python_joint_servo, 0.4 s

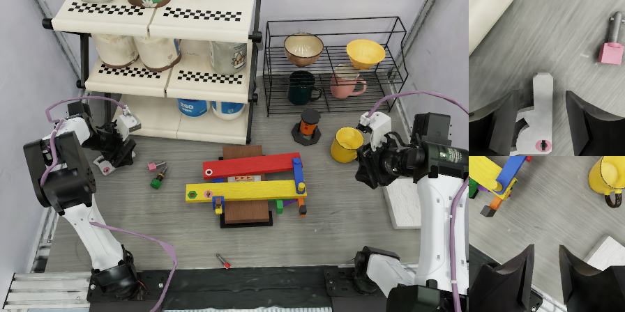R joints -15 56 65 -70 -30 -42, 211 -289 224, 54 39 -75, 58 -82 0, 28. L joints 18 113 75 -38 36 70, 399 363 33, 37 -49 -79, -82 -57 -2, 54. Camera -193 21 953, 53 0 -85, -2 -100 -1
right.servo_j([-0.267, 0.984, 1.142, -1.220, -0.529, -0.728])
right.gripper.move(0.028)
left.servo_j([0.318, 1.972, 1.309, -0.669, 0.620, 1.220])
left.gripper.move(0.054)

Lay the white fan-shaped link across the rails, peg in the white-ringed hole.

right.gripper.move(0.029)
left.servo_j([0.318, 1.972, 1.309, -0.669, 0.613, 1.220])
left.gripper.move(0.014)
